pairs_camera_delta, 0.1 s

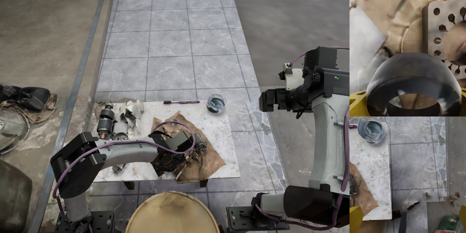R 337 -37 666, 2 11 99, 100 -1 -2, 94. L -18 194 860, 10 37 92, 86 -50 11, 70. Camera 846, -2 -57 -82

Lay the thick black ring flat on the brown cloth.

R: position x=+0 y=+0 z=+0 | L: position x=+3 y=-32 z=-41 rotation rx=+0.9 ry=+1.0 rz=-0.7 grip=-41
